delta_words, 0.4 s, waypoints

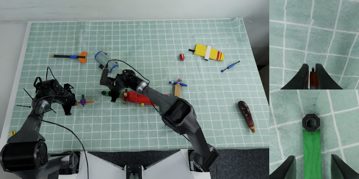R -117 883 324, -39 92 6, 16 0 99, 36. L -289 836 248, 12 99 4, -16 -2 99, 6. Camera 928, 0 93 36, 100 0 0

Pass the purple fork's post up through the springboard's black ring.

R left 14 down 27 away 3 tipleft 1 L right 0 close 6
